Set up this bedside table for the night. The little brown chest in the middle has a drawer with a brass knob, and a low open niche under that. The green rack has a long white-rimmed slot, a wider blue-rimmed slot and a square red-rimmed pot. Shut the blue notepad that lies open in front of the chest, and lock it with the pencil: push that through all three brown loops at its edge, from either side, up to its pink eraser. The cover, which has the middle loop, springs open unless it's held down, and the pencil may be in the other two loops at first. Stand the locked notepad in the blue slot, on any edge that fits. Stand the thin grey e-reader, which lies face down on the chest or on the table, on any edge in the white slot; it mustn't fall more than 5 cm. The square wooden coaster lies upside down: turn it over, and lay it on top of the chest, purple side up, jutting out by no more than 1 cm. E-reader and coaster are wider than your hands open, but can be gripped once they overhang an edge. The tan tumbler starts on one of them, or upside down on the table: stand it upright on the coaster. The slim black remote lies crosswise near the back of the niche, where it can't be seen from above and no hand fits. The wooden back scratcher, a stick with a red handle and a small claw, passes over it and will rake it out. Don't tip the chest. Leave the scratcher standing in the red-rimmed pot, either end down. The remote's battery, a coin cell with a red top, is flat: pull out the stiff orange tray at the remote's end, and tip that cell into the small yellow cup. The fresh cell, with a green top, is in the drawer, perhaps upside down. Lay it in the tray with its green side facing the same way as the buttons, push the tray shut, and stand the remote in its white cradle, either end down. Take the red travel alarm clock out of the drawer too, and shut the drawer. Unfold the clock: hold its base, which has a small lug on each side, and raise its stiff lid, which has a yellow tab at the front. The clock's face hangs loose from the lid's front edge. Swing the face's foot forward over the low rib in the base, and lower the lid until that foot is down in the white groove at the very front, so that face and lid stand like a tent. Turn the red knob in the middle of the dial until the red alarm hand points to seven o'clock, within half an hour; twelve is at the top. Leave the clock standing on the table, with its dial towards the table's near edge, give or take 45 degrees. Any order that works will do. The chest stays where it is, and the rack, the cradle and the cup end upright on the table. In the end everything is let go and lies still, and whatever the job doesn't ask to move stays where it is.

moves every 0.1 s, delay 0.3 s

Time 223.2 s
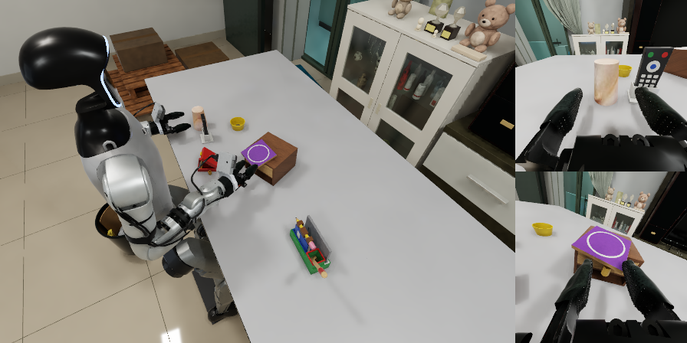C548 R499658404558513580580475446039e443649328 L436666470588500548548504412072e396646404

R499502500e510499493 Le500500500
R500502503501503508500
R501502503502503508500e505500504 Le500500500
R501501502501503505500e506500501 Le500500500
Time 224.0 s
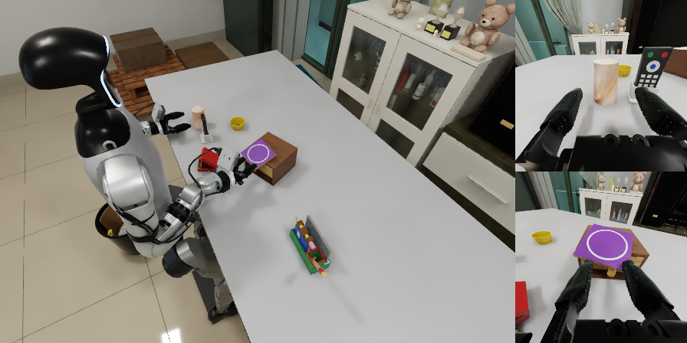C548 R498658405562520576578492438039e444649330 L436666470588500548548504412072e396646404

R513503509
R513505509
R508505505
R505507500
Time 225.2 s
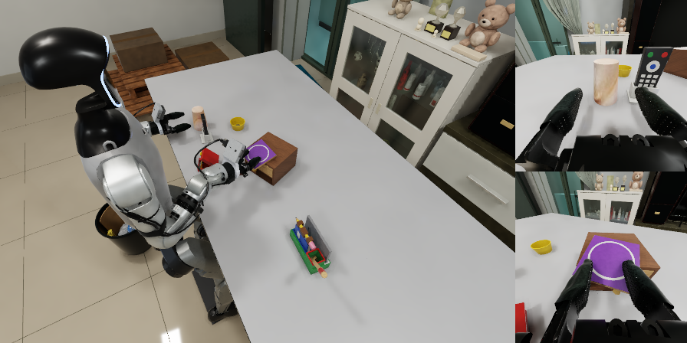C548 R501656412562521575577498436039e449649336 L436666470588500548548504412072e396646404

R500503498497501502500
R500501498497501501500
R500499498
R500497499
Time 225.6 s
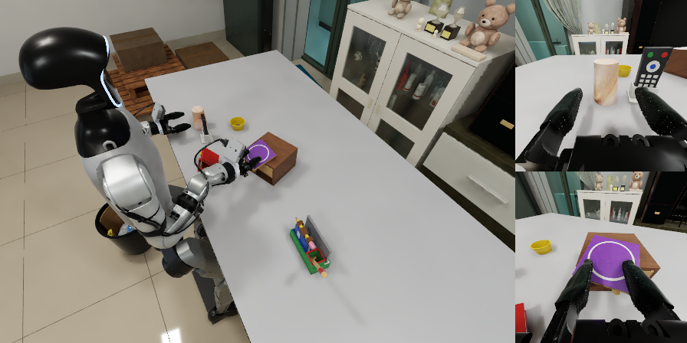C548 R501656412563521575577498436039e449649336 L436666470588500548548504412072e396646404

R499495498
R497493497
R492493490
R494496491e498500490 Le501500500
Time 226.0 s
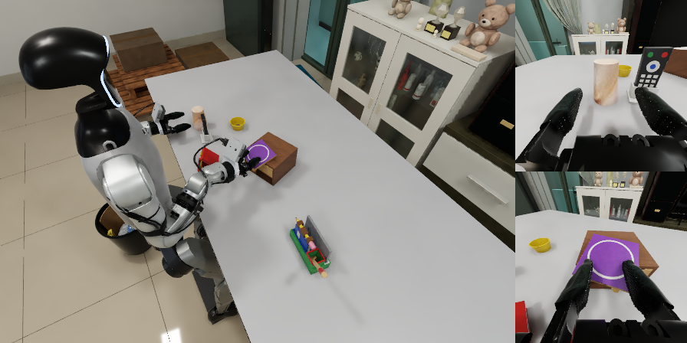C548 R501656411563524574577497436039e449649336 L436666470588500548548504412072e396646404

R491497488
R489496488
R487496485
R489495489
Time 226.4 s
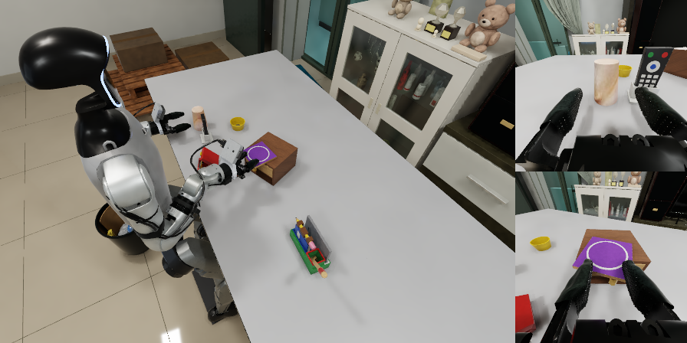C548 R500655408563525573576497435039e447649333 L436666470588500548548504412072e396647404

R492498492
R494500494
R497500496e500499492 Le500500500
R497500496
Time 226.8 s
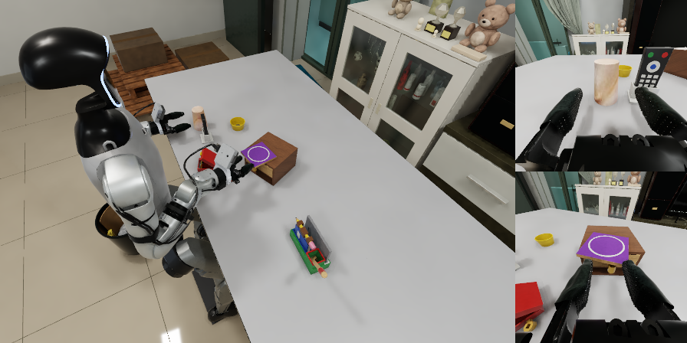C548 R496655403563525573576497435039e445649329 L436666470588500548548504412072e397647404

R498500498
R498501499
R499504499
R499508497
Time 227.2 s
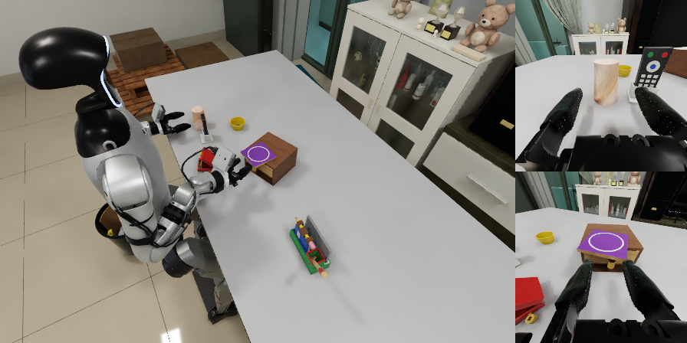C548 R495656402563525573576497435039e444649326 L436666470588500548548504412072e397647404

R499507498
R499503499
hold
hold
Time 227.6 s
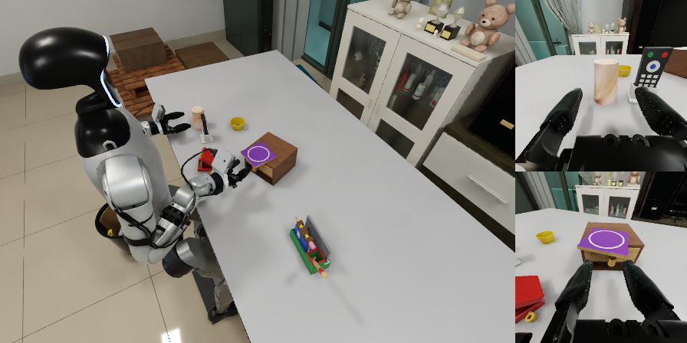C548 R494658401563524574576498435039e443649326 L436666470588500548548504412072e397647404

hold
R502499502
R506498504
R508498507
R508499509
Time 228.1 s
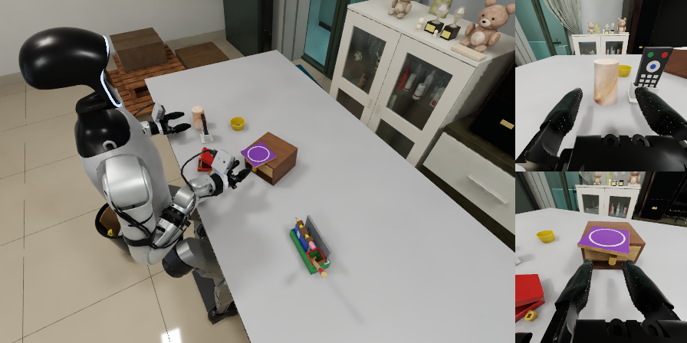C548 R494658402563524574576498436039e443649326 L436666470588500548548504412072e397647404

R508500509
R508500510
R508501510
R508501510
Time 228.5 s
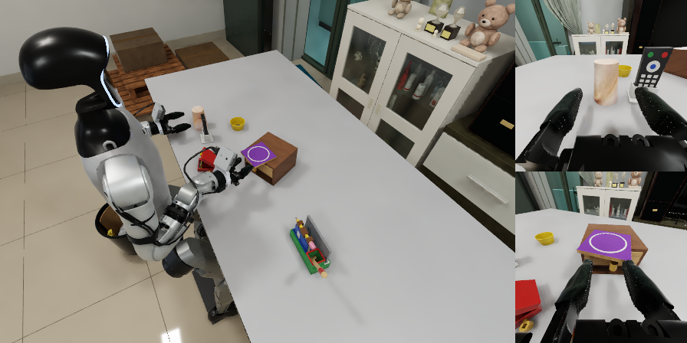C548 R496657404563523574577497436039e445649328 L436666470588500548548504412072e397647404

R506501506
R505499505
R505499505
R506499507
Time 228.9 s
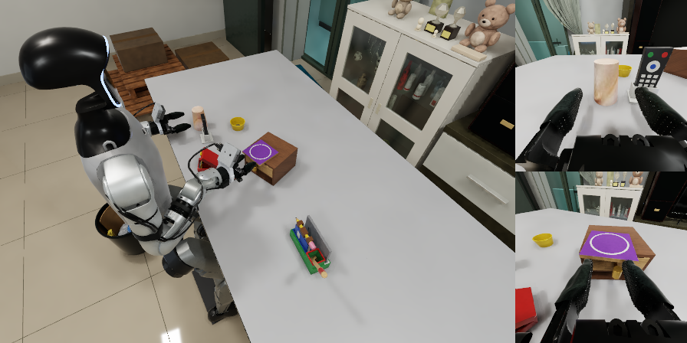C548 R498658408563524574577497436039e447649331 L436666470588500548548504412072e397647404

R506499507
R506498507
R506498507
R505498504
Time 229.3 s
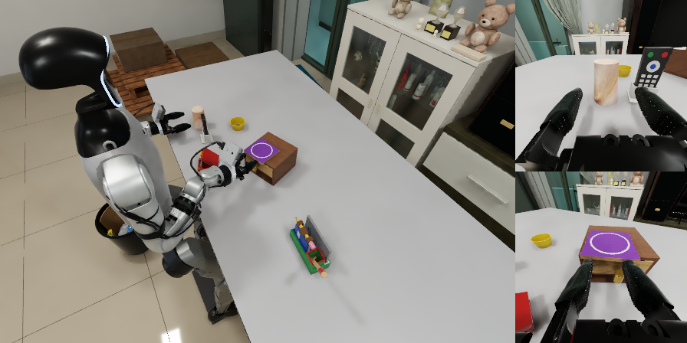C548 R499658410563524574577496436039e449649333 L436666470588500548548504412072e397647404

R504498502
R502497501
R502497501
R502496501
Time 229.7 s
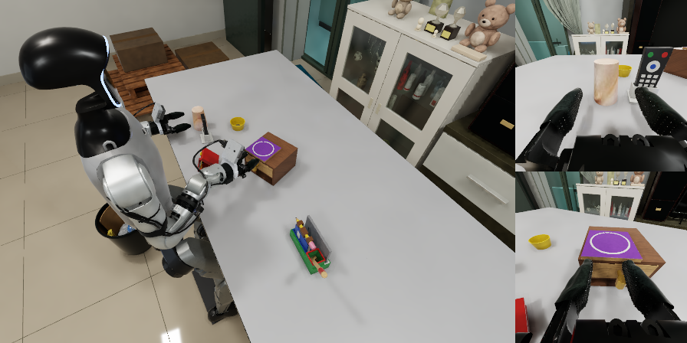C548 R500658412563525574577496436039e450649335 L436666470588500548548504412072e397647404

R502496501
R502497500
hold
hold
hold
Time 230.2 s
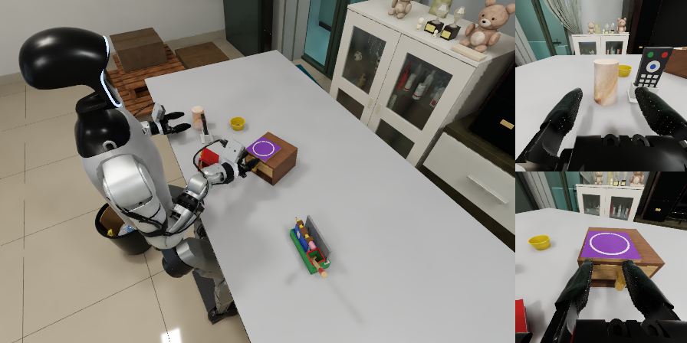C548 R501658412563524574577497436039e450649336 L436666470588500548548504412072e397647404

L510501505
L518501509
L519504510
L516505508
L513505507
L512504505
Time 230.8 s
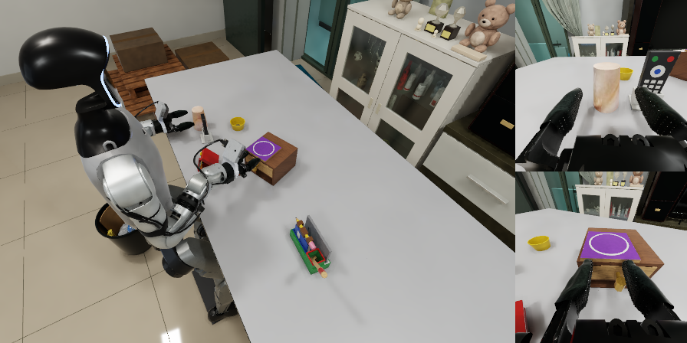C548 R501658412563524574577497436039e450649336 L440665472588499548548504412072e399647406

L510504504
L507503502
L506502503
L507502503
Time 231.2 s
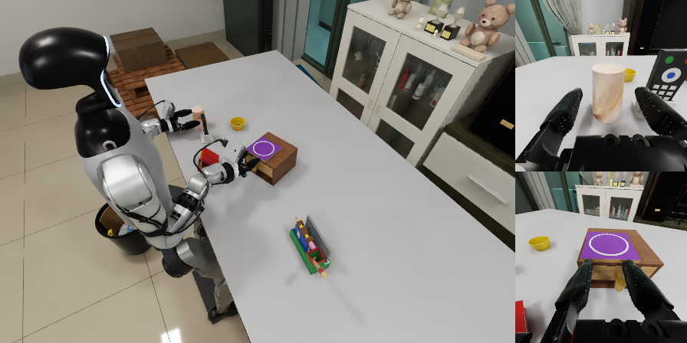C548 R501658412563524574577497436039e450649336 L444666474588499548548504412072e401646409

L509502504
L509502503
L506502502
L504501500
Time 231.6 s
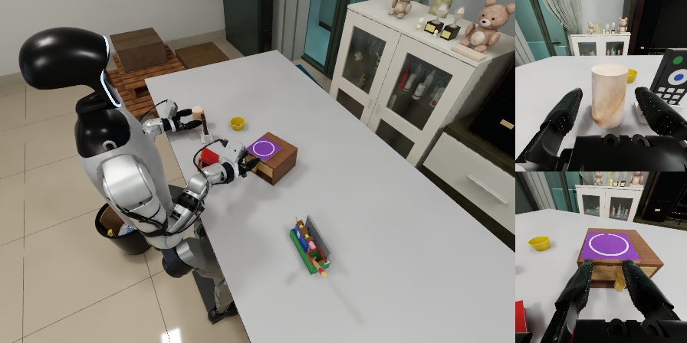C548 R501658412563524574577497436039e450649336 L446666475588500548548504412072e403646410

L502501500
L502500500
L502500500
L502500500
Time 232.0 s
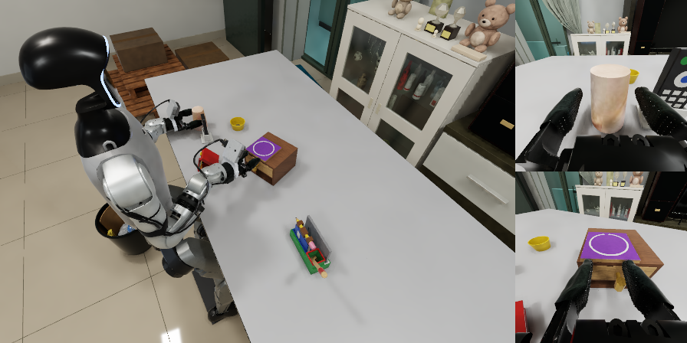C548 R501658412563524574577497436039e450649336 L447667476588500548548504412072e404646411

hold
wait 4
L500501500501500500460
L500501500501500500460
L500500500501500500460
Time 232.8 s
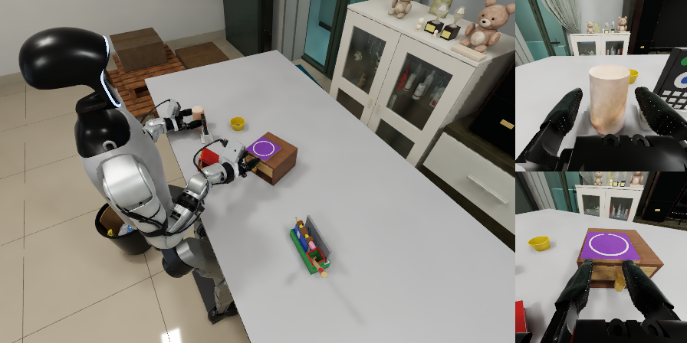C548 R501658412563524574577497436039e450649336 L448667476588500548548505412072e404646411

L500500499500500500460
L500500499500499500460
L500500499500499500460
hold
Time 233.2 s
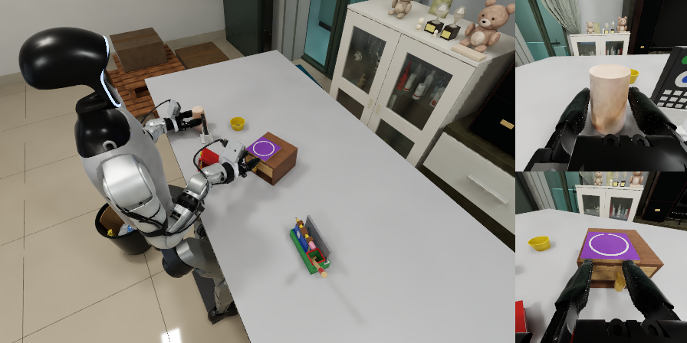C548 R501658412563524574577497436039e450649336 L448667476588500548548505412049e404646411

hold
hold
hold
R496496484500496500505 L500481500
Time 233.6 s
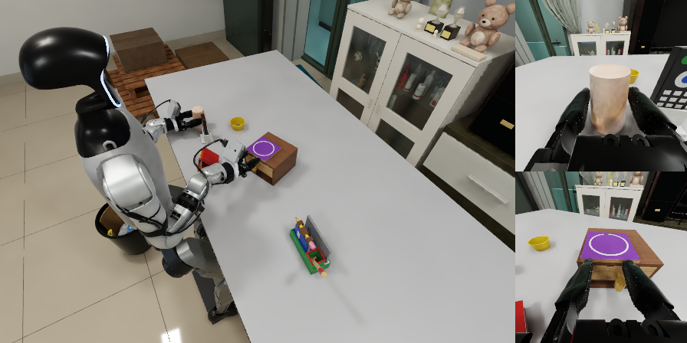C548 R501658412563524574577497436039e450649334 L448667476588500548548505413049e403646410

R493492468499493500505 L500462500
R498496449497491501505 L509443503505502508490
R504500442498490502500 L517434506509504515490
R510503435499500502505 L523438502515505526490
R512499434502509502500 L523445498517504531490
R513491434504515500500 L522456492521503533490
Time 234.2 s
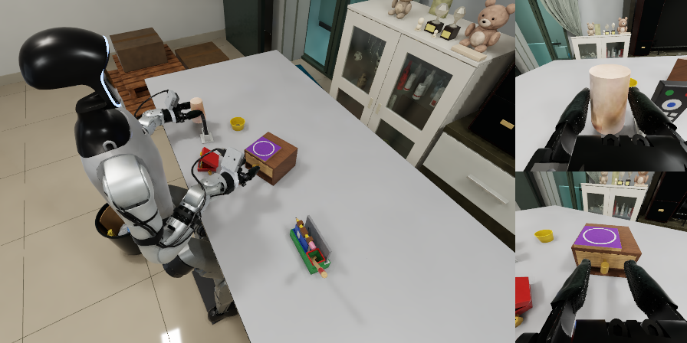C548 R500658399557527578582495442045e449647324 L449654477588503548547510412049e401646409

R516487432504516498500 L519463488523503532490
R517482432504512496500 L516474483525503530490
R518479431503508496500 L515477481527503528490
R513484453501504496500 L515484479529504525490
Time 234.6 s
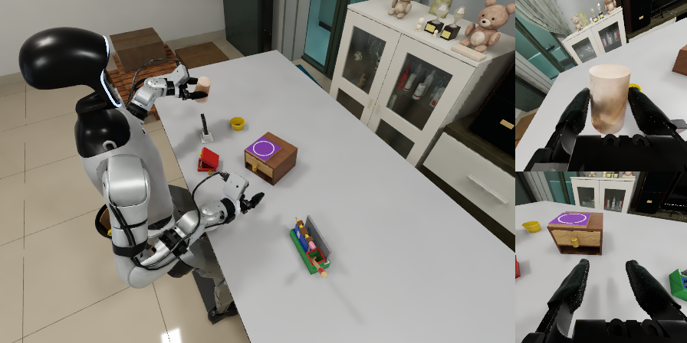C548 R503659377562529573576498435049e442642309 L457635476586525545531545416049e397640419

R509492474501503498500 L514485478531504523490
R504498490 L514489476533506520490
R502502492 L514489476535507517490
R501503493 L515493475536509514490
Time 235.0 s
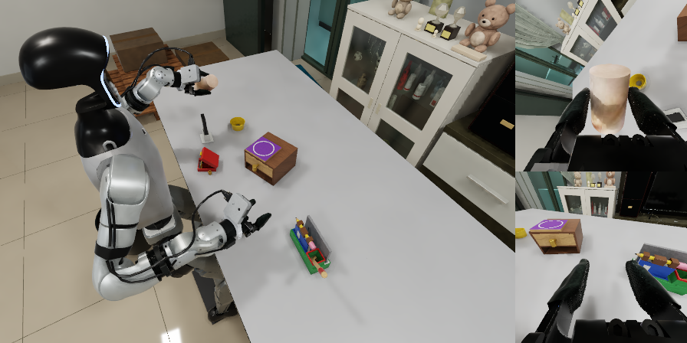C548 R508653359569524568571498430049e436636302 L462627470579538548507573432049e395632429

R501503493 L516494474536511512490
R501503495 L517497473537513510490
R501502497 L518499472537514508490
R500501498 L519501472538516505490
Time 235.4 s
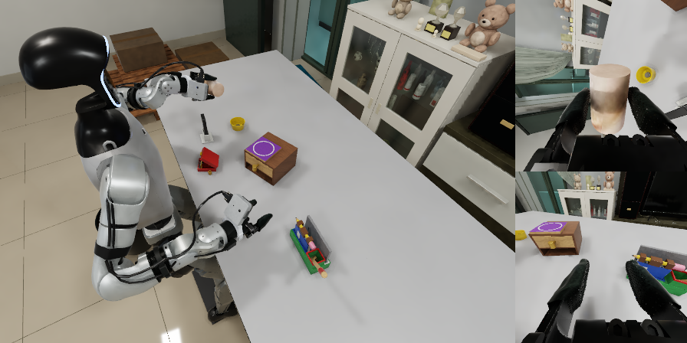C548 R509652358569523568571498429049e436636302 L470624458576536554477593471049e398621436

L520501473538518503490
L522500472538520501490
L523500472538521499490
L524502473537522497490
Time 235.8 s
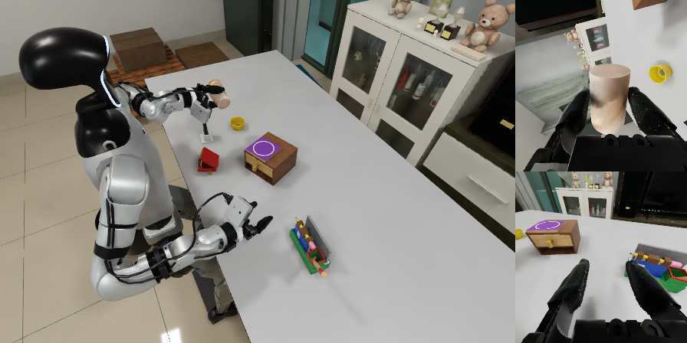C548 R509653357570523567570498428049e436636301 L477625447584523550465592516049e402620438

L525502474536523497490
L526503475535524496490
L527504475535525495490
L528506478534525494490
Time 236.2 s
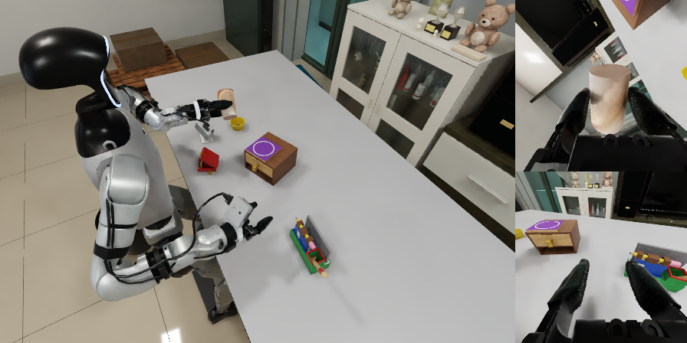C548 R509653356570524567570498428049e435636301 L485627435595508532474576560049e403622437

L529507480534525494490
L530508483533525494490e530496503
L531509485533525495490e535494501
L531511489533524495490
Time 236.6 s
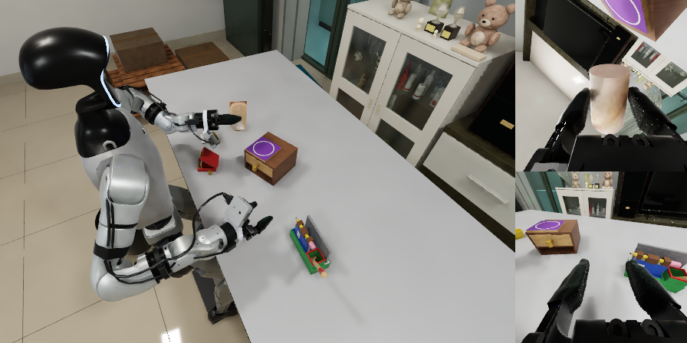C548 R509653357570523568570498428049e435636301 L493630425600498505497552586049e406623438

L531513491532524495490
L527517497524516496490
L523520501515508497490
L515518506508501497490e524507486
